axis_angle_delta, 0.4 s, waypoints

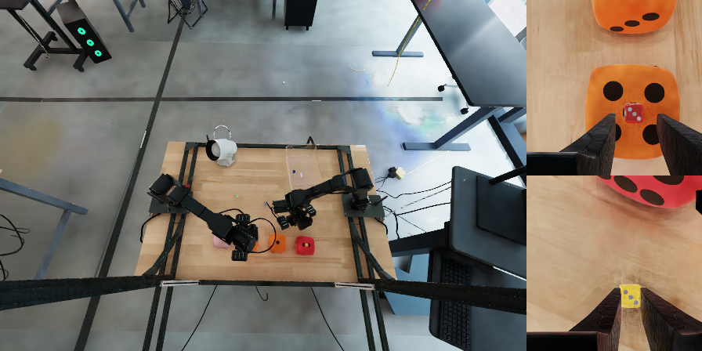R -101 -148 27, -30 -13 -94, -42 91 1, 13. L -193 88 116, -1 -34 -94, -100 3 0, 27. Camera -319 29 1056, 42 -1 -91, 2 -100 1

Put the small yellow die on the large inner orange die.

right position: 0.0 -0.1 1.7; rotation: 0.76 0.26 -0.59 0.3; gripper: 0.5
left position: 0.1 0.7 1.7; rotation: -0.28 0.96 -0.07 0.2; gripper: 2.6
